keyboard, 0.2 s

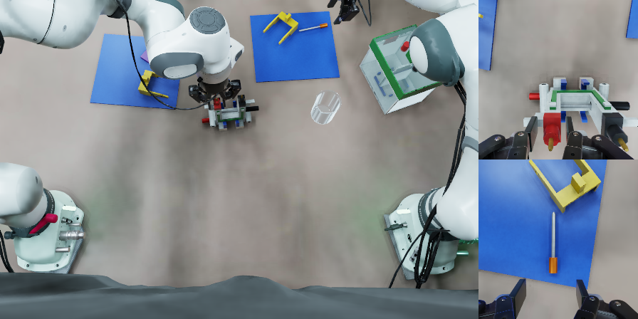R 313 1077 817, -22 97 -6, -24 0 97, 62. L -56 1023 477, 2 100 -6, 99 -1 13, 37. Camera 1146, 1 96 29, 100 -1 0

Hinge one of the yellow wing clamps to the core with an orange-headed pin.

R> s1 x31 L> r19 w1
